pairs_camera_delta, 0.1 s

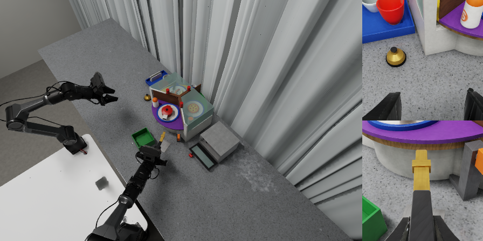R -115 139 1047, 27 -52 81, 95 28 -14, 14. L -345 -130 1099, 73 3 69, 42 77 -48, 49. Camera 1065, 0 -54 -84

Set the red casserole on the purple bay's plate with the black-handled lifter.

R: position x=+20 y=+27 z=+18 rotation rx=+0.6 ry=+3.0 rz=+4.7 grip=-14 | L: position x=+0 y=+0 z=+0 rotation rx=-0.1 ry=+0.0 rz=-0.1 grip=+1
